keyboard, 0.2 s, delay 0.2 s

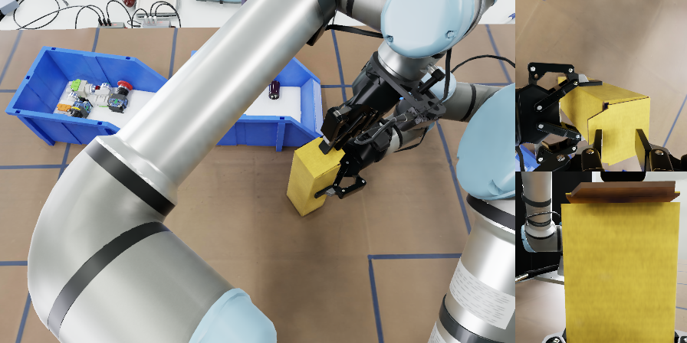R 104 654 297, -86 -1 -52, -52 0 86, 68. L 133 533 313, -39 89 -23, -77 -45 -45, 33. Camera 771, 0 90 44, 100 0 0

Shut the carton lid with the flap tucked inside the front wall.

R> x19 L> a2 f1 s1 l1
